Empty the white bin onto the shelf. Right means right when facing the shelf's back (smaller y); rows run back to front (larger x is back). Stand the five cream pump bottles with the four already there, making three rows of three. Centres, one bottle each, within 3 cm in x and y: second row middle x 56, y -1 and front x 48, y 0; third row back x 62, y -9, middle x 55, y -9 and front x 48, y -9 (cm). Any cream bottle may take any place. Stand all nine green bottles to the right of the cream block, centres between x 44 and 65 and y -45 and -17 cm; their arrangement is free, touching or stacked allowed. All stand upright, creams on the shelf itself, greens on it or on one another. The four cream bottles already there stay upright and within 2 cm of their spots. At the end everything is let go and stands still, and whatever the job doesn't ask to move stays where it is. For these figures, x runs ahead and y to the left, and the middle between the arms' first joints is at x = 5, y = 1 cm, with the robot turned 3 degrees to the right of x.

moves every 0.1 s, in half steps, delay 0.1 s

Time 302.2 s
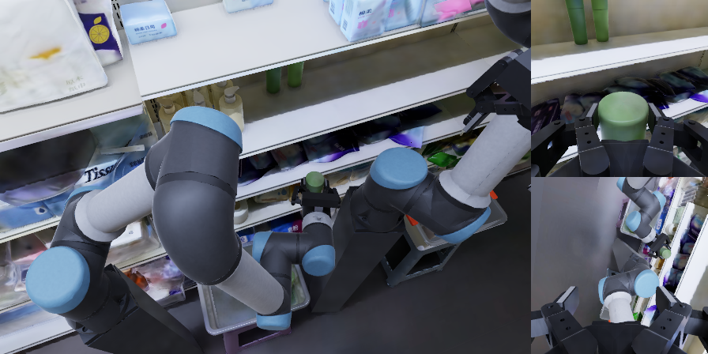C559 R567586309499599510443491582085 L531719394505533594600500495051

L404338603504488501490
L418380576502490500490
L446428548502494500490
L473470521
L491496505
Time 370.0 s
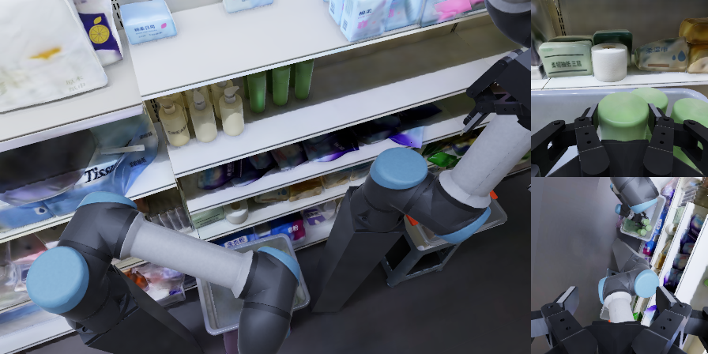C559 R567586309499599510443491582085 L492855366476531592597500526051

L506464499
L506464499500506500490
L506464499500512500490
L506462499500516500490
L508460499500516500490
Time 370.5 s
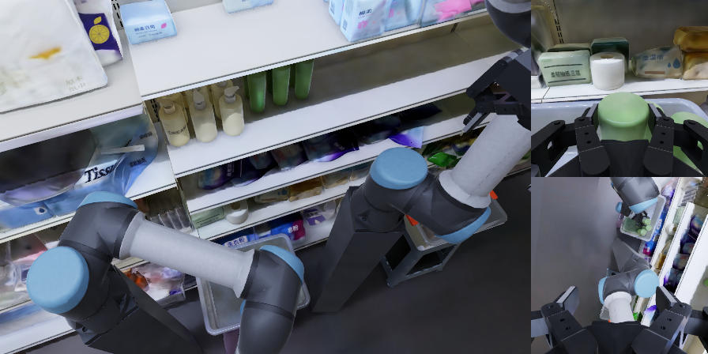C559 R567586309499599510443491582085 L492848366481531593598500520051

L508460497500516500490
L508472497500512500490
L506472497500512498490
L508470499500512498490
L506460499500516500490
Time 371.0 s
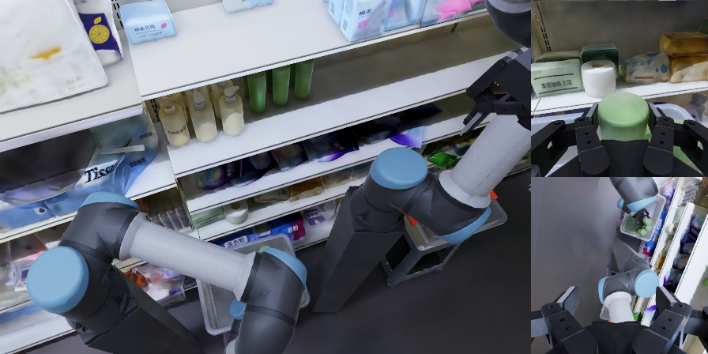C559 R567586309499599510443491582085 L492842366491531595599500510051

L508460499500516500490
L506460497500518500490
L506472497500512500490
L506472497500512500490
L508468499500512500490
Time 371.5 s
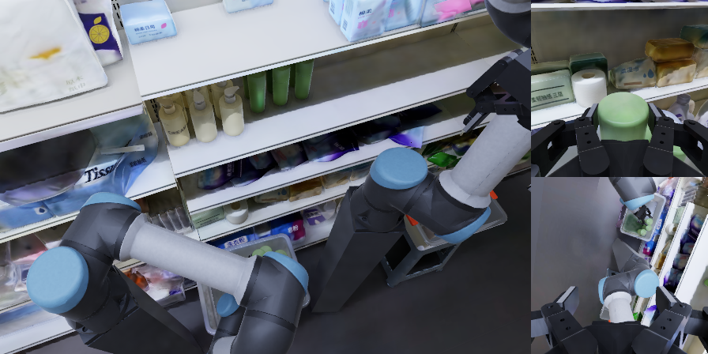C559 R567586309499599510443491582085 L493836366500531595600500500051

L506460499500516498490
L506460497500516500490
L506462497500518500490
L504472499500512500490
L504472501500512500490
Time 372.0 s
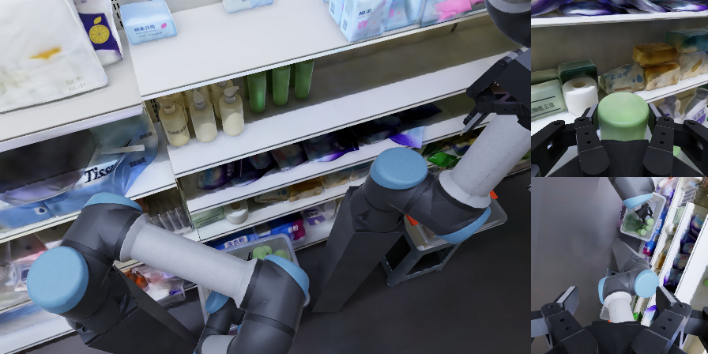C559 R567586309499599510443491582085 L493828366512531594599500487051

L502470498500512500490
L502464498502518500490
L502464498502516500490
L500464500502516500490
L500472500500512500490
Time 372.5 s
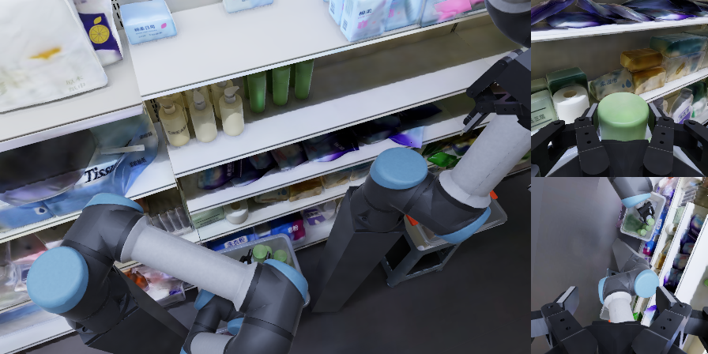C559 R567586309499599510443491582085 L494822366522531592597500477051

L498486502502506500490
L500496502
hold
L502496498
L502496498
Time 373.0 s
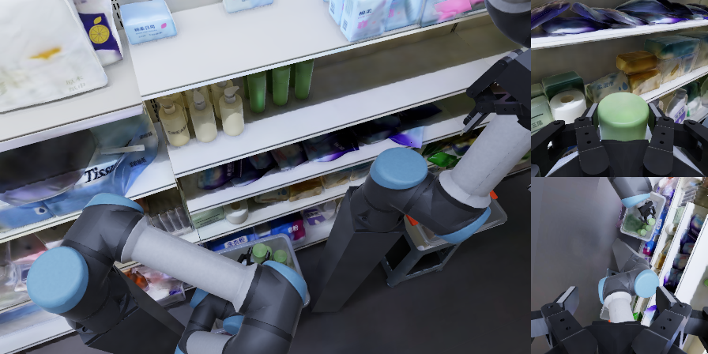C559 R567586309499599510443491582085 L494820366525531592597500474051

hold
hold
hold
L510492499
L534476500498498502490
L570448505496496501490
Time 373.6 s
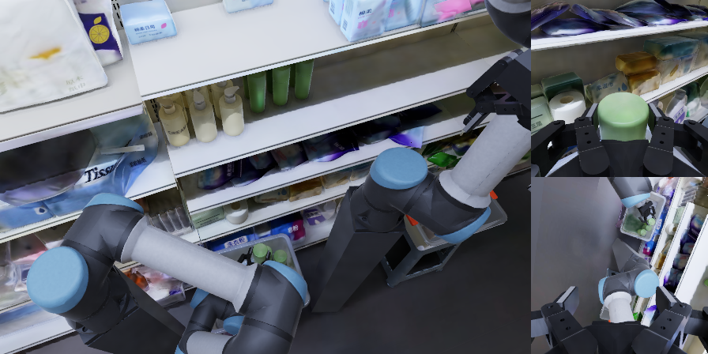C559 R567586309499599510443491582085 L496819366524531592597500474051

L605414513494494501490
L630378527494494501490
L643340546494492501490
L644304571494492501490
L635270594496492499490
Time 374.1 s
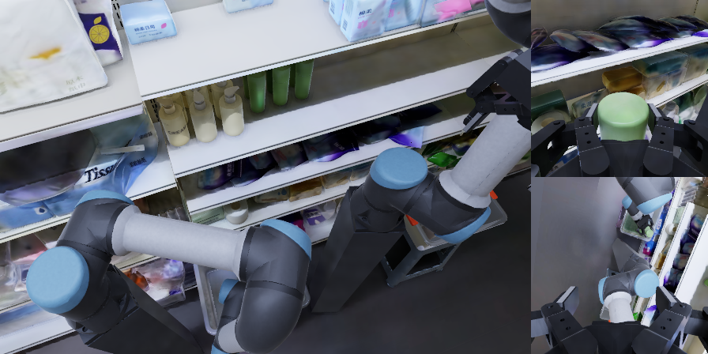C559 R567586309499599510443491582085 L524789374519535592598501480051

L613242613498494500490
L583224627
L541320586
L521320587502496498490
L504304593504496499490
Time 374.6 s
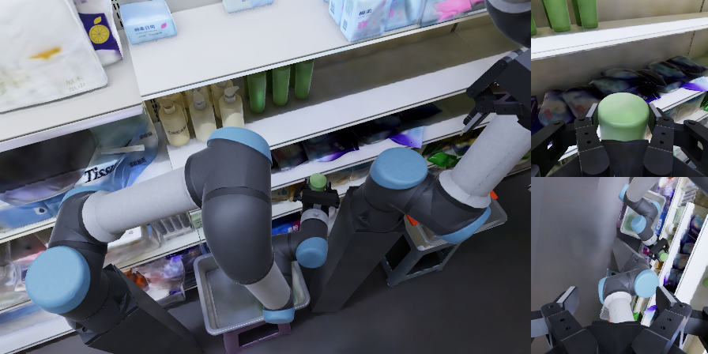C559 R567586309499599510443491582085 L540741396516535592598501483051

L493244622506494497490
L475282602506498499490
L472332577
L478394546502498498490
L492454519
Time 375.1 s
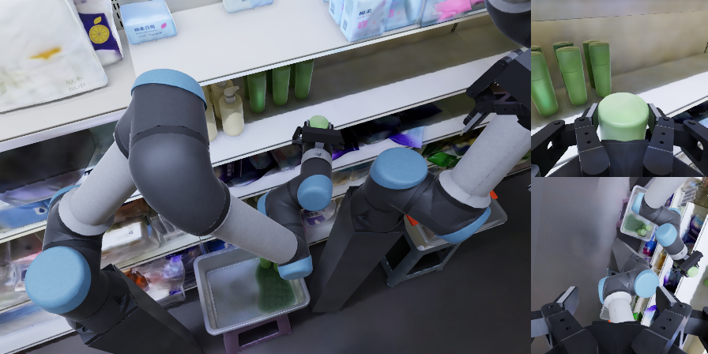C559 R567586309499599510443491582085 L536695417514531594599501486051

L499488504
L502498500
L502498500
L502498500
hold
L506500519
L517504569496500499490
L525508636
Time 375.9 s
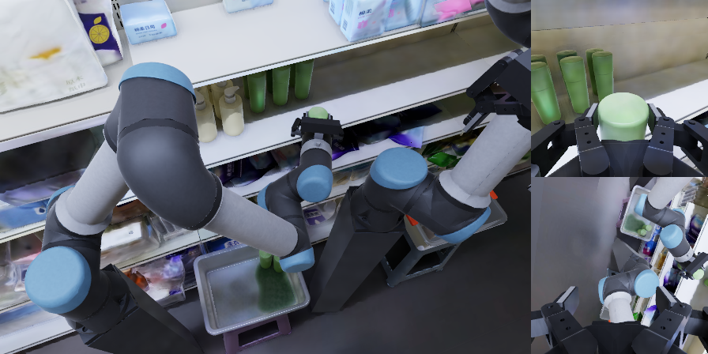C559 R567586309499599510443491582085 L537693421513532594599499486051

L520510690494500499490
L506508708
L492504690
L487504633502500500490
L490506563
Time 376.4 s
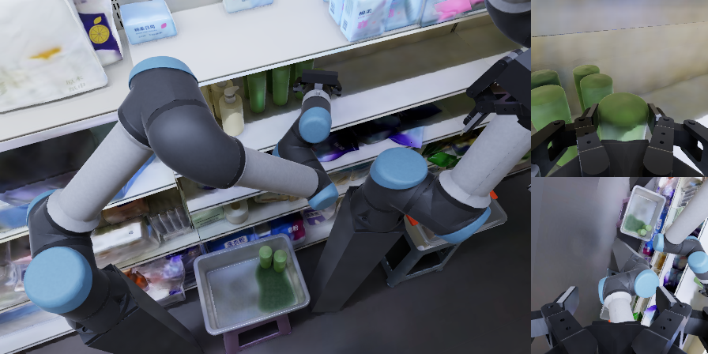C559 R567586309499599510443491582085 L538693463514533593599498486051

L496510516
L500510500
L500508500
L500508500
L500508498
L500506498
L500504500
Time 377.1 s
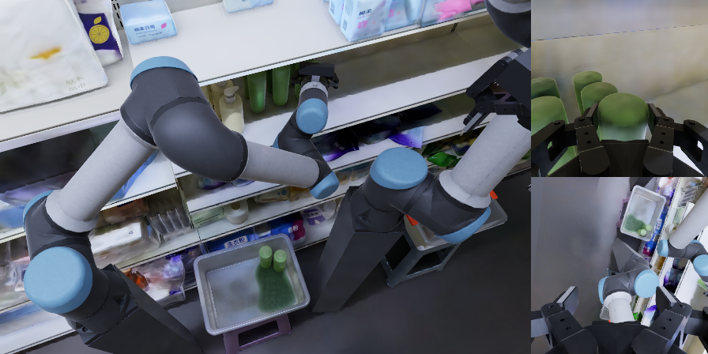C559 R567586309499599510443491582085 L538694465514533593599498486051

hold
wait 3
L500508500
L500514500
L500516500
L500512500
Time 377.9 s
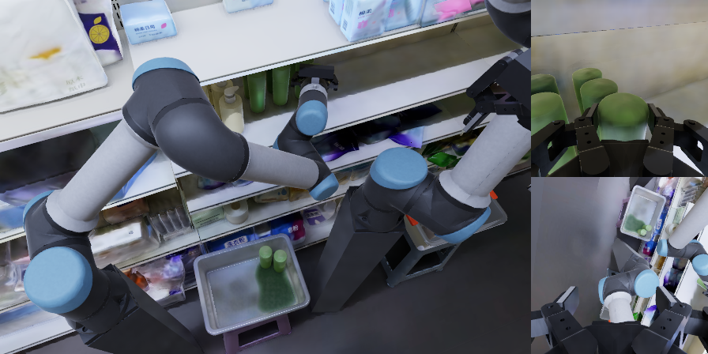C559 R567586309499599510443491582085 L537696465513533593599498486051

L500510500
L500506500
L500504500
L500502500500500500515
L500502500500500500515
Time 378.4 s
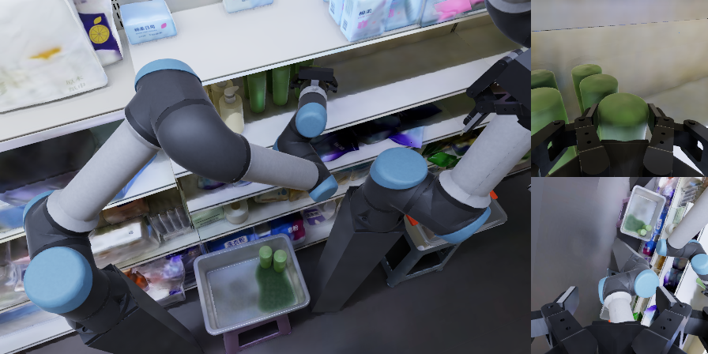C559 R567586309499599510443491582085 L537697465514533593599498486051

L500502500500500502515
L500502500500500502509
L499494492
L500484486
L499476480
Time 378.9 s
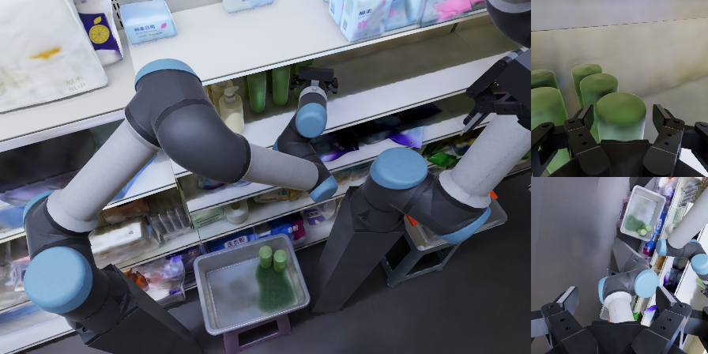C559 R567586309499599510443491582085 L537697463513533593599499486066

L497472479
L498480486
L499488492
L500494498
L500494498
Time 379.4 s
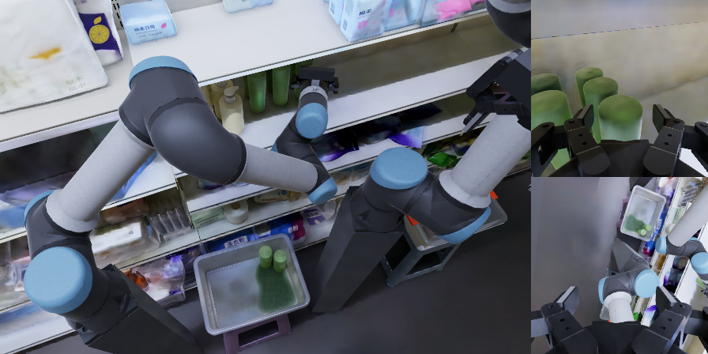C559 R567586309499599510443491582085 L537694461513533593599499486066

L500494498
L500494498
L500496500
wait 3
L502508484
L508536438496500499500
L512570376492498499500
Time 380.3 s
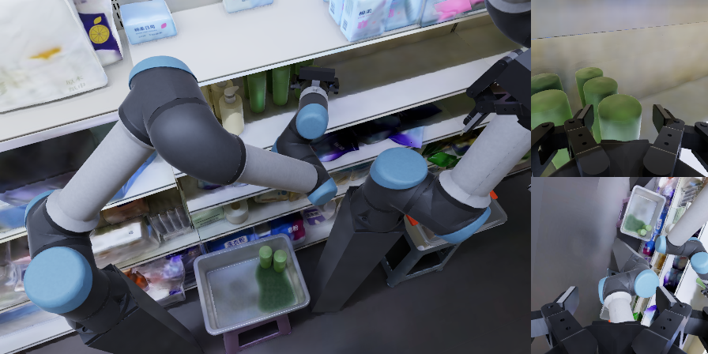C559 R567586309499599510443491582085 L537696457513534593599499486066

L504594323492498499500
L488598293494498501500
L467590288
L449570302504500501500
L439550331508502501500
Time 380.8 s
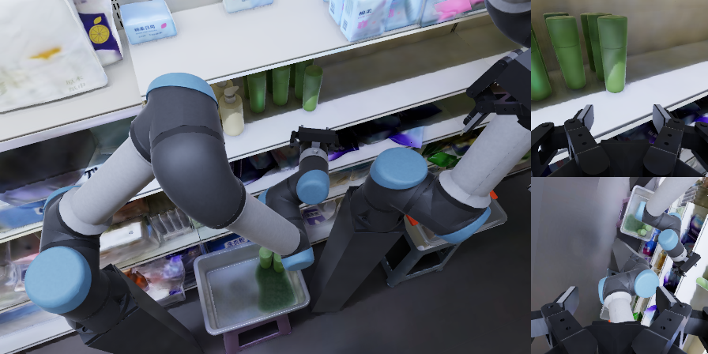C559 R567586309499599510443491582085 L533716413512537592599499487066

L444530372510504499500
L461516423506502499500
L482506467
L497500492
hold
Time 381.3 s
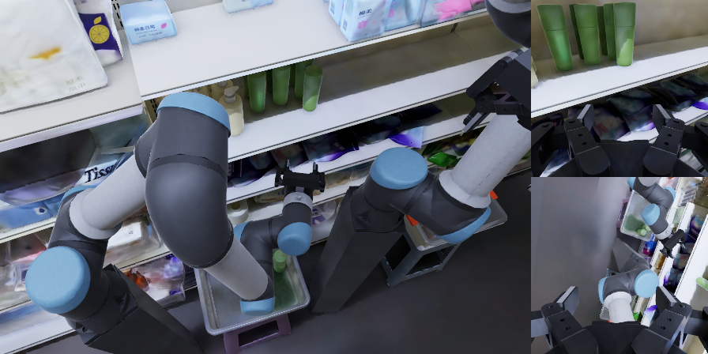C559 R567586309499599510443491582085 L525720396513533593599500486066

hold
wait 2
L504512497
L520544486
L540590473496500501500
L554642456
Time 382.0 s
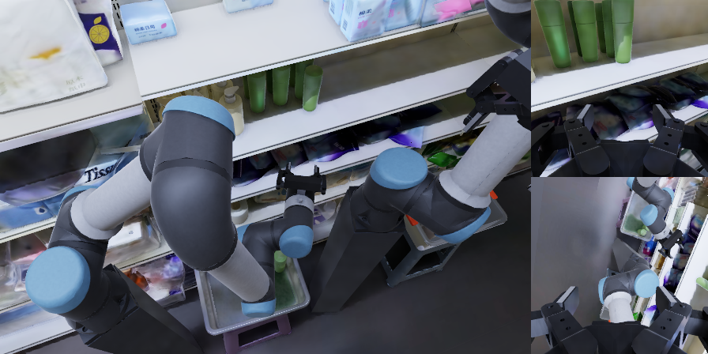C559 R567586309499599510443491582085 L528727394513533593599500486066

L558686443494498501500
L551726430496496501500
L536752424496494501500
L510772421498494502500
L482780423500494502500
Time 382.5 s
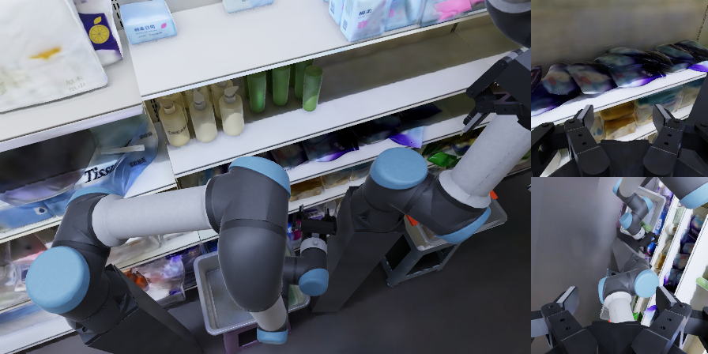C559 R567586309499599510443491582085 L539776378510537592599500489066

L455776430502494500500
L431764441504494501500
L411738454506494501500
L401708467508496501500
L406668478506498501500
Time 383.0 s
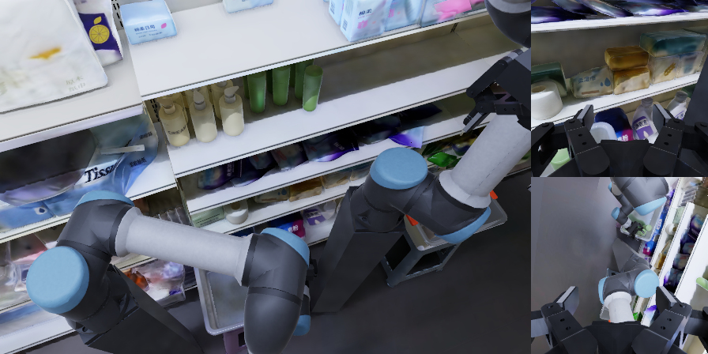C559 R567586309499599510443491582085 L524833365506533594600500494066

L421626488506498501500
L446578495
L474536501
L490512501
L494506501
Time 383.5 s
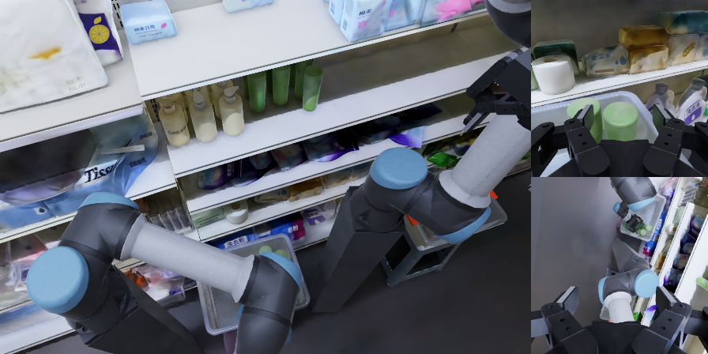C559 R567586309499599510443491582085 L514849364505531595600500495066

L494506501
L494504501
L494504501
L496504501
L498504502
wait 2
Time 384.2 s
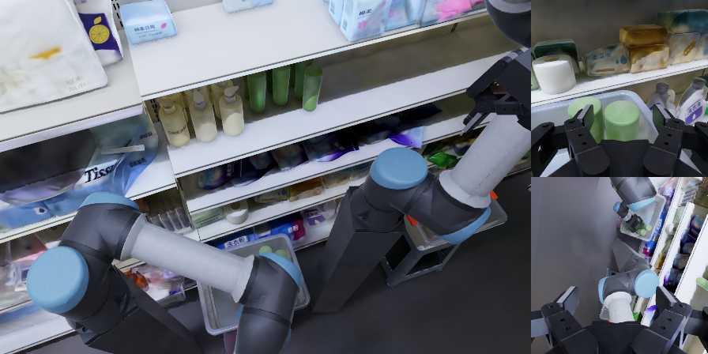C559 R567586309499599510443491582085 L514850364505531595600500495066

hold
L504502502500486500500
L508502503500470500500
L514502504500460498500
L518500502500460498500
L520500501500460498500
L520498501500460498500
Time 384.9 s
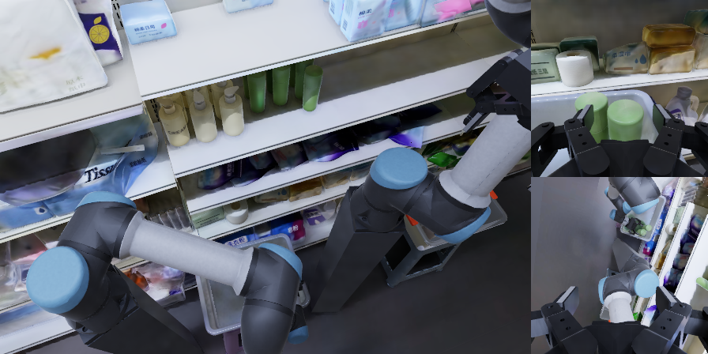C559 R567586309499599510443491582085 L515851365479530593598501522066

L520502503500460498500
L515508506500462498500
L507518509500474498500
L498522512500486500500
L496526514
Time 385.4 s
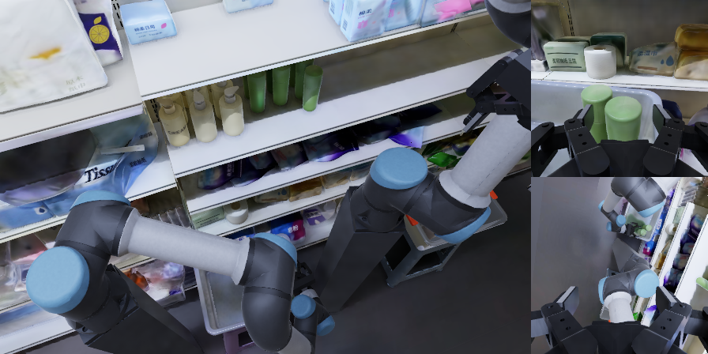C559 R567586309499599510443491582085 L518854366458531585589500545066

L496526514
L492524513
L492522515
L492518517
L492514519
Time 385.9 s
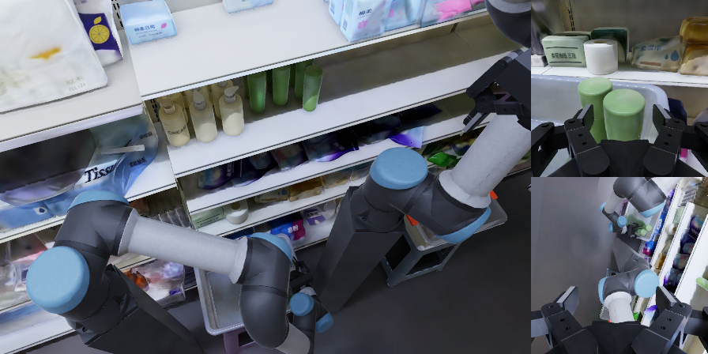C559 R567586309499599510443491582085 L516859369457531585589500546066

L492510519
L492508519
L492506519
L492504519
L492504515
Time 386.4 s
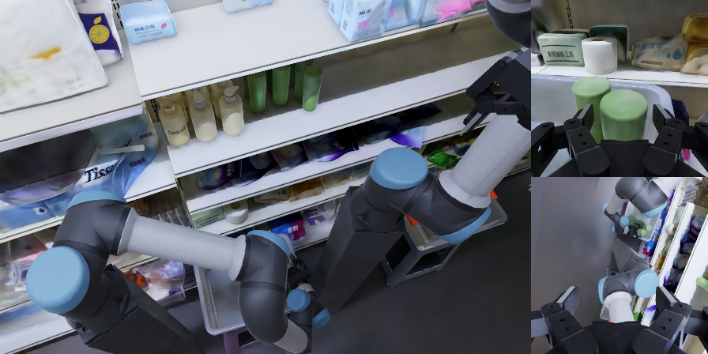C559 R567586309499599510443491582085 L514861373457531585589500546066

L492504513
L495502507500500500460
L498500504500500500460
L498500502500502500460
L500498500500502500460
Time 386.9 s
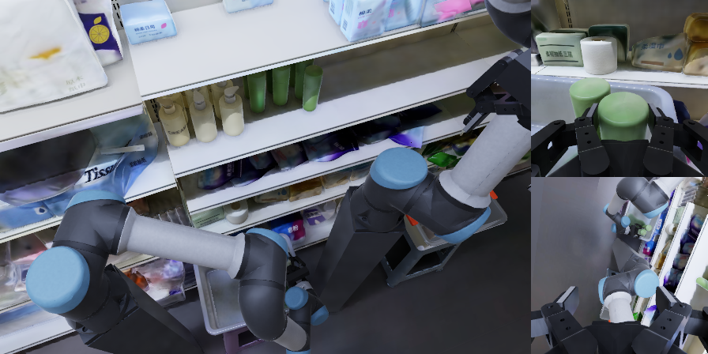C559 R567586309499599510443491582085 L513862375457531585589500545051

L500498500500500500460
L500498500500500500460
hold
hold
hold
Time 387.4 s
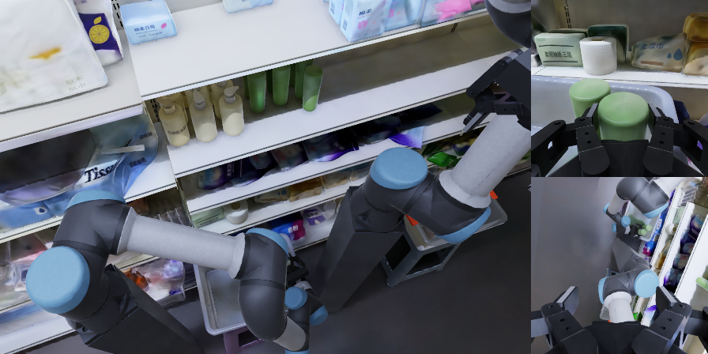C559 R567586309499599510443491582085 L513862375457531585589500545051

hold
L502492498
L502484498
L502472498
L504466501
L506464501
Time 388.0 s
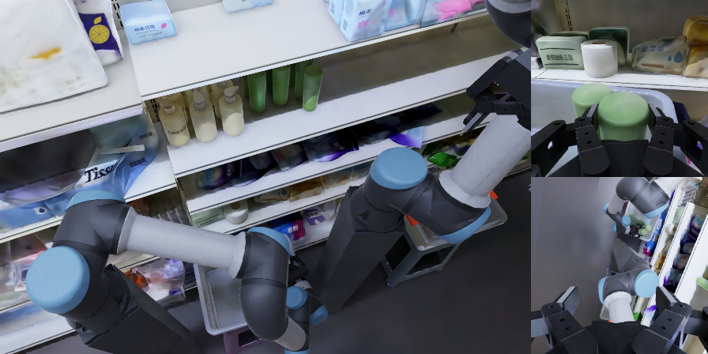C559 R567586309499599510443491582085 L513858375457531585589501545051

L506464499
L506464499
L506466499
L506466501500506498490
L506464501500514498490
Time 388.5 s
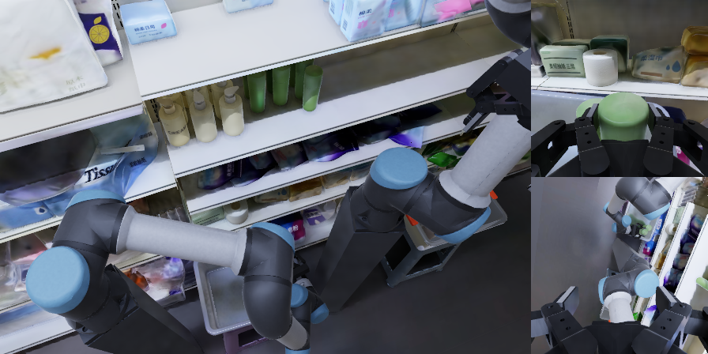C559 R567586309499599510443491582085 L513851375458531585590500545051

L506462501500518500490
L510462499500520500490
L508468499500516500490
L508468499500518498490
L508466499500518498490
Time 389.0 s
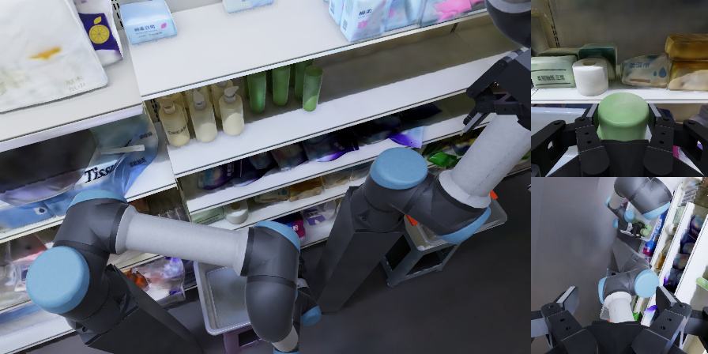C559 R567586309499599510443491582085 L513844375469531590595500532051

L508462499500520498490
L508462499500520500490
L508466499500518500490
L508466499500518500490
L508466499500518498490
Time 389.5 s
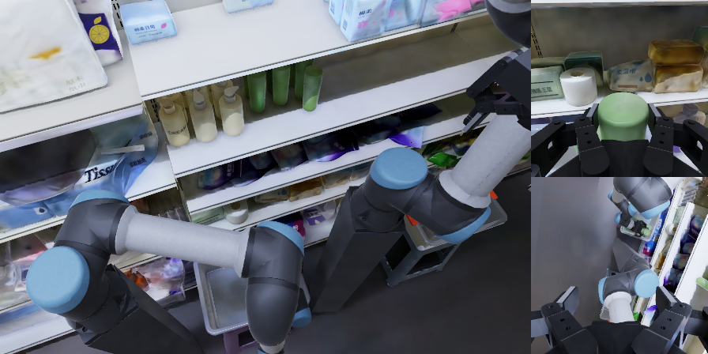C559 R567586309499599510443491582085 L513837375483531593598500518051

L506462499500518500490
L506462499502520500490
L508466499502516500490
L508468499500518498490
L506466499500518498490
